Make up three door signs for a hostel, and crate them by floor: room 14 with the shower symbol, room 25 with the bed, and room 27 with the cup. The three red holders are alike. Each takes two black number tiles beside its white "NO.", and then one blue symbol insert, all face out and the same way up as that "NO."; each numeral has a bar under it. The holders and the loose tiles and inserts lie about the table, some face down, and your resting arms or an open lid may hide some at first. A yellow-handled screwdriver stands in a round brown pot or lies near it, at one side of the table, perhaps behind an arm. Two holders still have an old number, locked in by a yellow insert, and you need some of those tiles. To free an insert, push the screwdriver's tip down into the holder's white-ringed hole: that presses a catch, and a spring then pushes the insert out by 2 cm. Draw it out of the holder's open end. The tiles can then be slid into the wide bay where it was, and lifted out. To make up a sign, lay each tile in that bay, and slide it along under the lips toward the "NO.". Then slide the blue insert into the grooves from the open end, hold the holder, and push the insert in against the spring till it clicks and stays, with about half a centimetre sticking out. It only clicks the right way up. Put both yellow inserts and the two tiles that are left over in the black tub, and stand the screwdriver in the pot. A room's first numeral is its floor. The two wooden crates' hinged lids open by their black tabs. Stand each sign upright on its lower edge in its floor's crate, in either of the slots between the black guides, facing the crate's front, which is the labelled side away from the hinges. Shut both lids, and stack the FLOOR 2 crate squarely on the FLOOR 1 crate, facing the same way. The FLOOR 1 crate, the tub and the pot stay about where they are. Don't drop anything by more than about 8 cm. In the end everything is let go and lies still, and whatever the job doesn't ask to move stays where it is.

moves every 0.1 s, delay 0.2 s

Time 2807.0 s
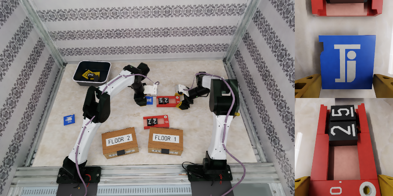C556 R536719387424565500501501600070 L491716388525597498498499400055

hold
hold
hold
hold
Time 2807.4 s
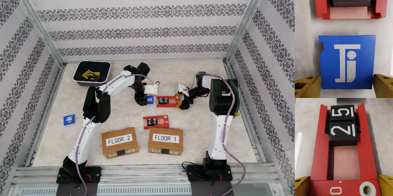C556 R536719387424565500501501600070 L492716388525597499498499400055

L502501499
L505502498
L507503497
L509503497
L506501499
L506500500
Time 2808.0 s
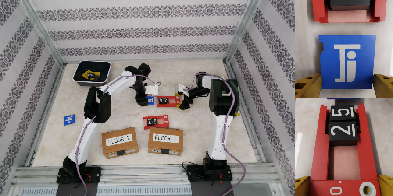C556 R536719387424565500501501600070 L493717387525597498498499400055

L505501500501499500500
L504500500
L503500500
L500501501
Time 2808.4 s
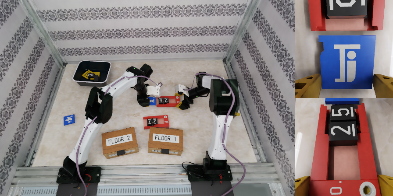C556 R536719387424565500501501600070 L495717387525597498498499400055

L499501501
L498501502
L498501501
L498501501
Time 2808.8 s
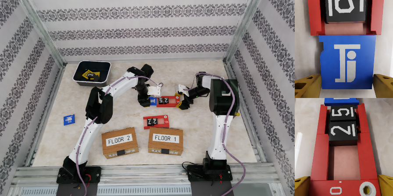C556 R536719387424565500501501600070 L496717387526597499498499400055

L498501501
L498501500
hold
hold
L501501500
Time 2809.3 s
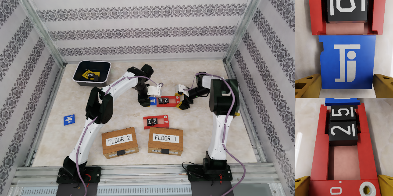C556 R536719387424565500501501600070 L496717387525597499498500400055

L503501499
L505501499
L506499500
L507500500
L506501500
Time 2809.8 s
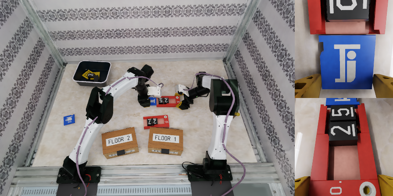C556 R536719387424565500501501600070 L496718387525597499499499400055

L505501499
L504501498
L507501498
L510501498
L510500498
L512500498
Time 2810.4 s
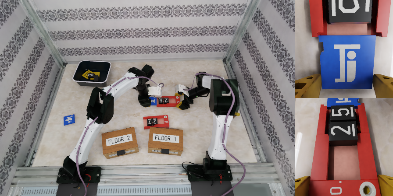C556 R536719387424565500501501600070 L497718388525597499499500400055

L514500497
L514500497
L513501497
R498500499 L513501497
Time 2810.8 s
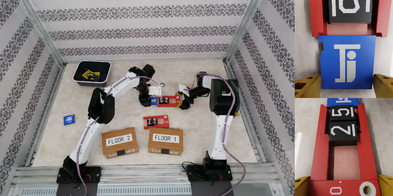C556 R537719387424565500501501600070 L497718388523597499499500400055

R498500499 L513501497
R498500499 L513501497
R498500499 L513501497
R498500499 L513501497501501497500
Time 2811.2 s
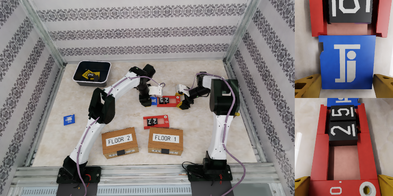C556 R537719387424565500501501600070 L497718388523597499499499400055

R498500499 L512501497501501497500
L512501498501501497500
L512501497501501497500
L512501497501501497500
L512501498501501497500
L512501498501501497500
L512501498501501497500
L508501499
L504501501501500498500
L503501501
L500501501
L497500501500500499500
L497500501
L495500502
L492500502
L493498501500501498500
L495497501500502497500
L495497501501502497500
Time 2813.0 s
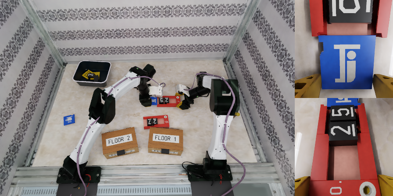C556 R537719387424565500501501600070 L497718388522597499500499400055

L495497501501502498500
L495497501
L495497501
L495497501
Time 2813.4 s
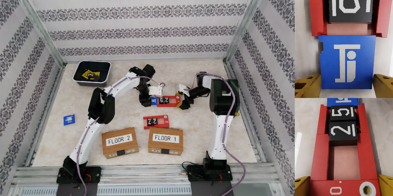C556 R537719387424565500501501600070 L497718388523597499500499400055

L495497501
L495497501
L495497501
L495497500
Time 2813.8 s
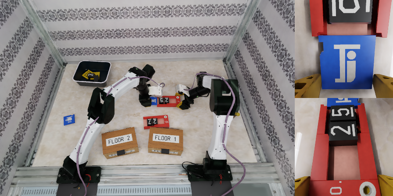C556 R537719387424565500501501600070 L497718388524597500499500400055

L496496500
L497496500
L498496500
L498496500
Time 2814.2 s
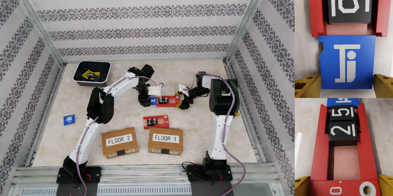C556 R536719387424565500501501600070 L496718388525597500498500400055

L498496500
L498496500
L498497499
L499497500
L500496500
L500496500
L500497501
L499497501
L498498501
L496499500
L499497498500501500500
L502496495
R502500501 L503496497
R502500501 L501496498
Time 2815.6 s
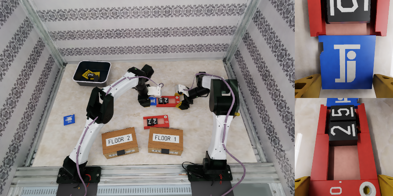C556 R536719387423564500501501600070 L496718387524597499498500400055

L501496499
R502500500 L500496499
R502500501 L500496499
L501496499
L500497499
L500498498
hold
L500501498
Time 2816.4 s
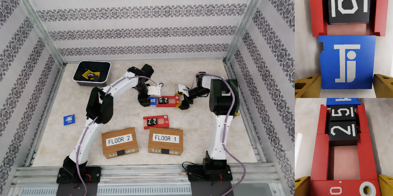C556 R536719387423564500501501600070 L496717388525597500498500400055

L500503498
L500503498
L500503498
L500503499
L500502499
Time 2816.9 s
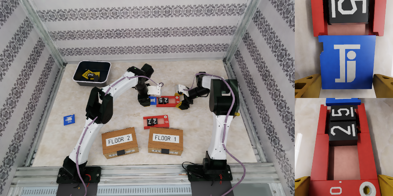C556 R536719387423564500501501600070 L496717387525597500498500400055

hold
hold
hold
hold
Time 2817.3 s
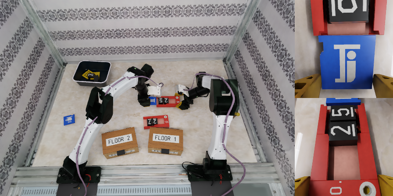C556 R536719387424565499500501600070 L496717387525597500498500400055

L503501499
L506501498500499501500
L506504498
L504506500
L502506501
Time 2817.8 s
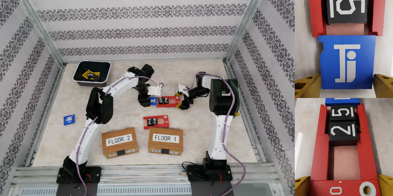C556 R536719387424565499500501600070 L497717387525597500497500400055

L502506501
L505506501
L508505501
L508505501
L511505501
L514506501
L514507501
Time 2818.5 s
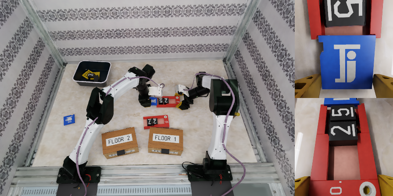C556 R536719387424565499500501600070 L497717386523597500497501400055

L512510501
L505516500496498501500
L500518501496497501500
L500518502496497501500
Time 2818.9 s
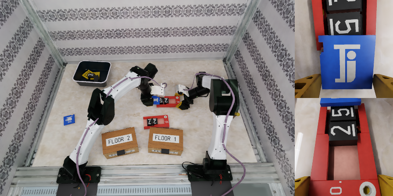C556 R536719387424565499500502600070 L501714386525597502495504400055

L500517501496497501500
L500516501496497501500
L498515501497497502500
L496515500497498502500
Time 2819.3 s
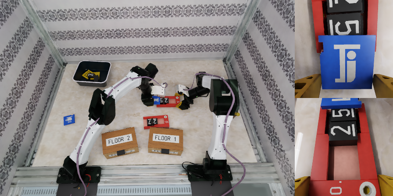C556 R536719387424565499500501600070 L501714387526597502496503400055

L495514499498499503500
L496514499498499503500
L496514498498500503500
L496513499498500503500
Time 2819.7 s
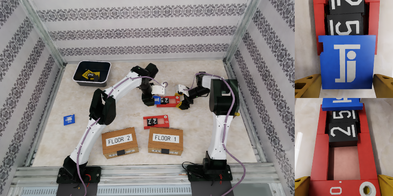C556 R536719387424565499500501600070 L502714387527596501497502400055

L495513500499500503500
L495513500499500504500
L495513500500500504500
L495513500500500504500
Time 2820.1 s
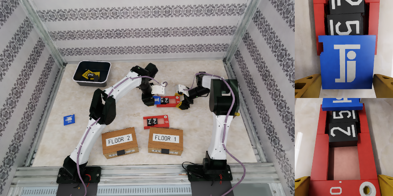C556 R536719387424565499500501600070 L502715387527596500498501400055

L495513500500500504500
L495513500500500504500
L495513500500500504500
L490511501500499503500
L486509503
L483507502
L483503500500500502500
L480499500
L477496500
